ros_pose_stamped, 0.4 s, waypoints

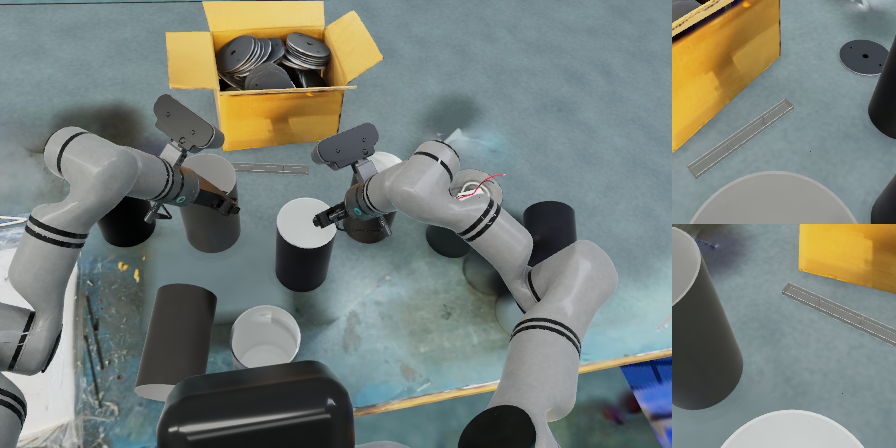R 465 -179 149, 44 20 -88, 40 -92 -1, 30. L 494 -6 185, 38 -44 -81, -76 -65 -1, 9. Camera -19 -9 889, 52 -20 -83, -19 -97 12
right_pose: {position: {x: 0.4646, y: -0.1785, z: 0.1491}, orientation: {x: -0.949, y: -0.197, z: -0.241, w: 0.054}}
right_gripper: {position: 0.0302}
left_pose: {position: {x: 0.4943, y: -0.0063, z: 0.1848}, orientation: {x: 0.865, y: -0.398, z: 0.280, w: 0.125}}
left_gripper: {position: 0.0086}

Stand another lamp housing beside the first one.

right_pose: {position: {x: 0.4436, y: -0.1890, z: 0.1892}, orientation: {x: -0.950, y: -0.195, z: -0.239, w: 0.052}}
right_gripper: {position: 0.0306}
left_pose: {position: {x: 0.4399, y: -0.0326, z: 0.1749}, orientation: {x: 0.848, y: -0.432, z: 0.274, w: 0.137}}
left_gripper: {position: 0.0000}
